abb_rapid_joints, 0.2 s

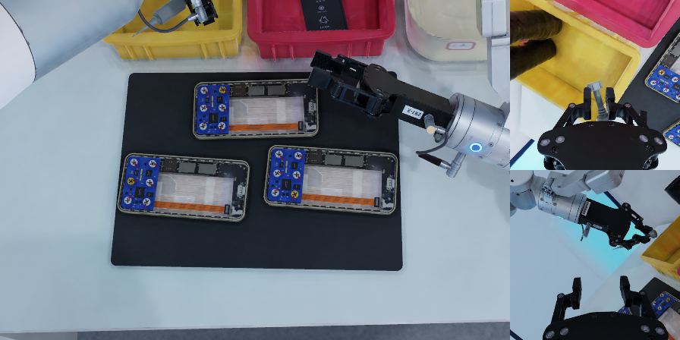R joints 37 31 -56 -66 88 10 55, 493 -6 175, 28 93 23, 72 -4 -69, 46. L joints -109 15 128 -67 -68 50 -24, 609 141 148, 40 6 -91, -84 -36 -40, 16. Camera 154 -1 861, 32 9 -94, 4 -100 -8
T_ROB_R: MoveAbsJ [36.8,31.3,-55.7,-66.3,87.7,9.8,54.5], vmax, fine, tool0;
T_ROB_R: g_MoveTo 46.1;
T_ROB_L: MoveAbsJ [-109.3,15.0,127.5,-67.0,-67.8,50.1,-24.4], vmax, fine, tool0;
T_ROB_L: g_MoveTo 16.4;

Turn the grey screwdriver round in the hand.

T_ROB_R: MoveAbsJ [37.8,28.1,-55.8,-62.1,89.0,11.3,56.8], vmax, fine, tool0;
T_ROB_R: g_MoveTo 45.2;
T_ROB_L: MoveAbsJ [-118.8,13.5,138.6,-74.0,-38.7,22.3,-52.3], vmax, fine, tool0;
T_ROB_L: g_MoveTo 0.0;
